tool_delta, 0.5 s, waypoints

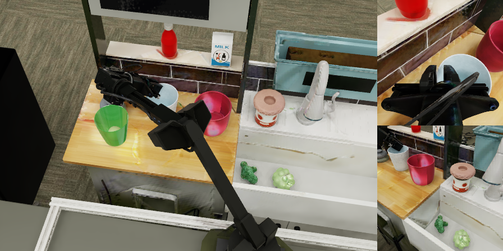R -79 867 726, 63 67 39, 61 -11 -79, 10. Camera 1091, 0 82 58, 100 0 0

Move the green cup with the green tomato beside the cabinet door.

R501501505498502501515
